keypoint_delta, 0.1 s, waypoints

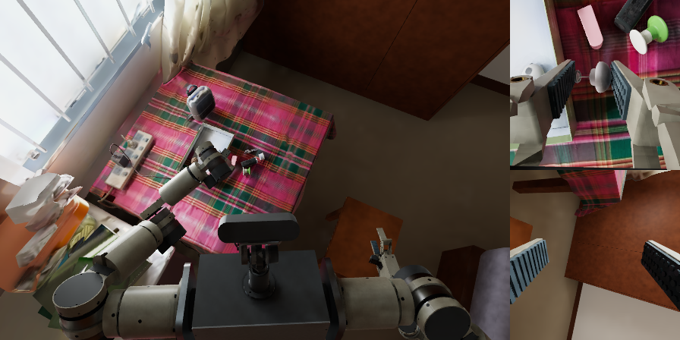R 458 1152 185, -3 39 92, -2 -92 39, 76. L -106 1170 462, 13 97 20, 84 0 -54, 32. Camera 1248, 1 93 36, 100 -1 0

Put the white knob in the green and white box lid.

L483504512473499518526499484
